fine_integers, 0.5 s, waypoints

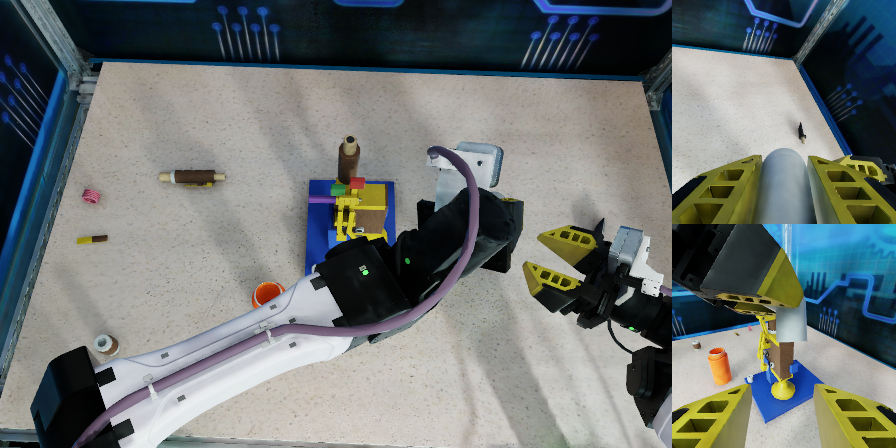R 277 -209 241, 50 87 0, 87 -50 1, 39. L 320 -143 286, 69 -58 -44, -38 -80 46, 28. Camera 34 34 826, 43 1 -90, 4 -100 1
27737,-20857,24127,-15804,-9191,-15904,3906,31995,-14271,28582,22369,-1814,11465,2780

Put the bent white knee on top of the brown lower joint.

38924,-10064,25620,-17148,-9841,-14812,3870,38067,-583,38254,26665,220,15429,0
